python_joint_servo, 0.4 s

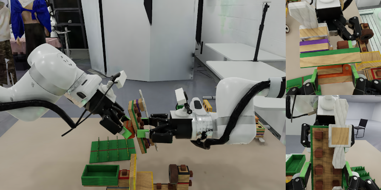R joints -60 78 90 -138 41 165 -120, 470 -15 184, 1 100 0, 100 -1 0, 64. L joints -13 -2 -16 -127 -58 134 101, 470 14 175, 0 -71 -71, -100 0 0, 64. Camera -138 -20 528, 93 -1 -36, -1 -100 0
right.servo_j([-1.046, 1.357, 1.575, -2.403, 0.709, 2.883, -2.093])
right.gripper.move(0.064)
left.servo_j([-0.231, -0.030, -0.285, -2.212, -1.017, 2.346, 1.756])
left.gripper.move(0.064)

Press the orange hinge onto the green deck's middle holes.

right.servo_j([-1.039, 1.358, 1.573, -2.400, 0.707, 2.883, -2.093])
right.gripper.move(0.024)
left.servo_j([-0.245, -0.017, -0.300, -2.192, -1.018, 2.362, 1.733])
left.gripper.move(0.024)
